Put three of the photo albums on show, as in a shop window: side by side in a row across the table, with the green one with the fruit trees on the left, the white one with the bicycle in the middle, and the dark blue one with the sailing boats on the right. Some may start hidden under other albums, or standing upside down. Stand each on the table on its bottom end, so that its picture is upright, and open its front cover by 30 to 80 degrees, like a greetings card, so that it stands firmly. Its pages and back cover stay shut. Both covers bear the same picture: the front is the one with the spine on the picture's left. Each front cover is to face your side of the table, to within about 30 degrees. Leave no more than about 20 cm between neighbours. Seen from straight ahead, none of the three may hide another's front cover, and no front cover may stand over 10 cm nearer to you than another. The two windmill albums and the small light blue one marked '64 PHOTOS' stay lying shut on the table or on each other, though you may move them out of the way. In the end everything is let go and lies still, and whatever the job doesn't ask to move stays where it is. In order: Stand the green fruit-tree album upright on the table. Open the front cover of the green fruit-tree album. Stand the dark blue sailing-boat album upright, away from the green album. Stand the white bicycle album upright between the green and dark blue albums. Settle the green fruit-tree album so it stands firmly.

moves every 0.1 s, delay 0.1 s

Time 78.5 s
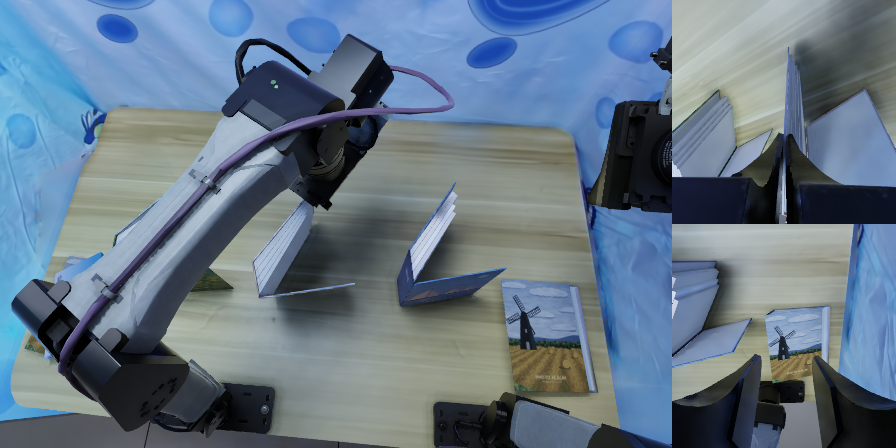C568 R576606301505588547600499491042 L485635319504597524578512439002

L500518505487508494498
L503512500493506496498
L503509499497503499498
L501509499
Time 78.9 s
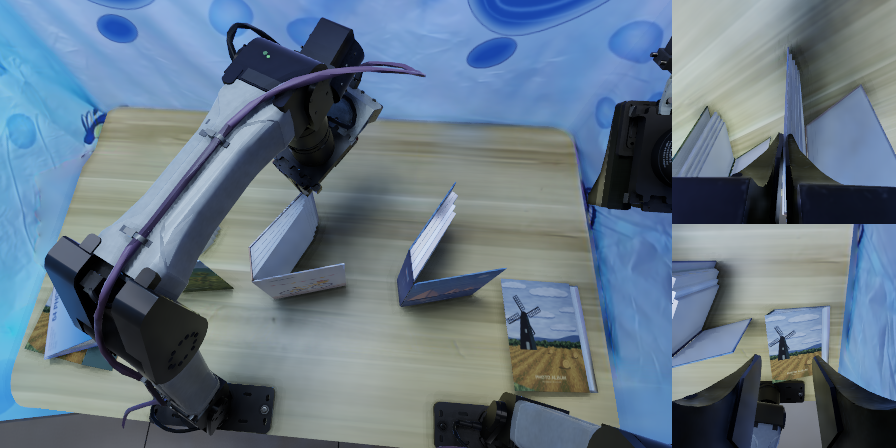C568 R576606301505588547600499491042 L485638319509598517575505434002

L500509499
L500509499
L500509499
L500509499
L500509499
L499508498
L499507498
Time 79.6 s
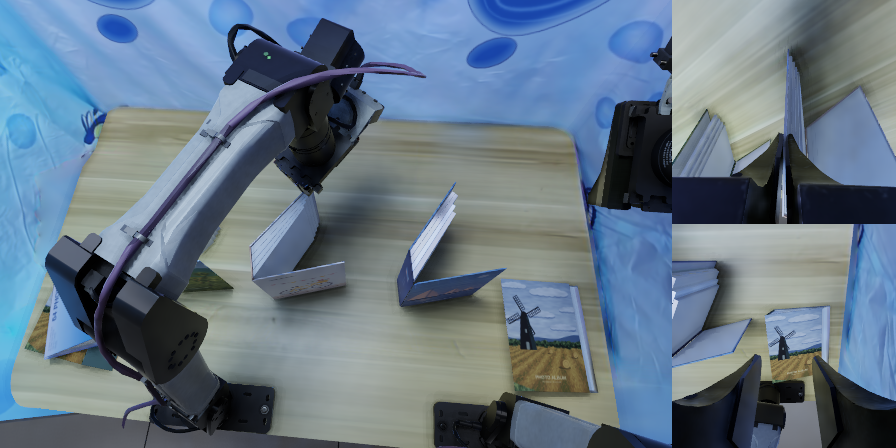C568 R576606301505588547600499491042 L485639320510598517574504433002

L498506498
L498504500
L498504500
L498504500
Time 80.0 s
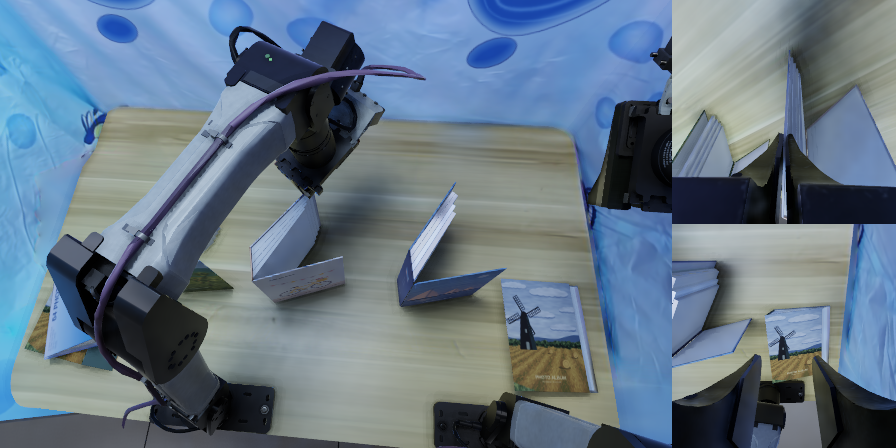C568 R576606301505588547600499491042 L485639319510598516574503433002

L498504500
L498504500
L499503500
hold
hold
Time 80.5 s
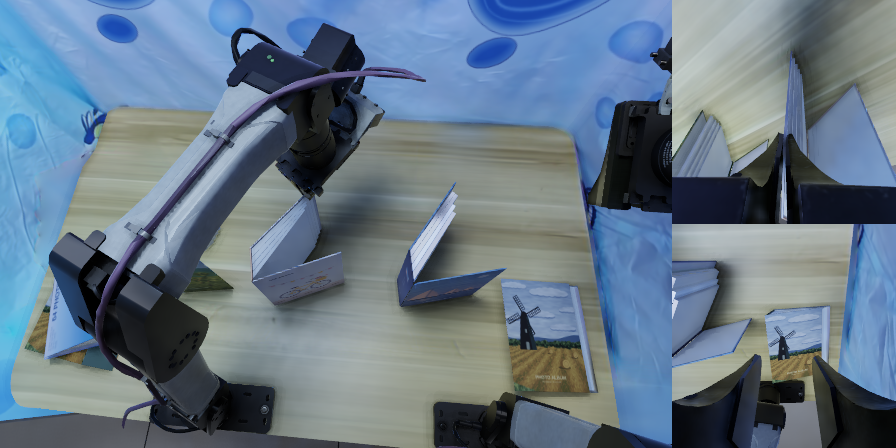C568 R576606301505588547600499491042 L485640319510598515574503433002

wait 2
L503496498502499503498
L506492494504499505498
L515483484511498512498
L522475476518497517498
L525470472526497520498
